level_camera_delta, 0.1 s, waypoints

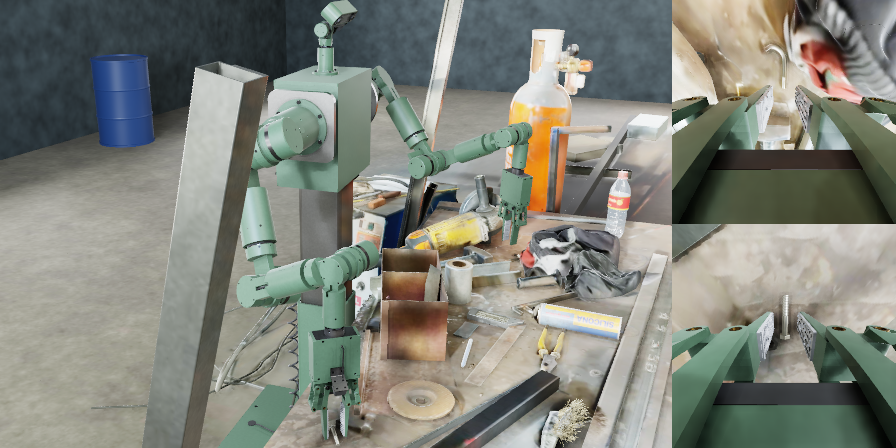R -3 871 1197, 0 100 0, -97 0 -26, 30. L 542 804 2080, -2 100 6, 47 6 -88, 28. Base. Camera 892, 0 34 94, 100 0 0

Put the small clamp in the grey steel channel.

R500506501 L512551510500498501499 B499500500
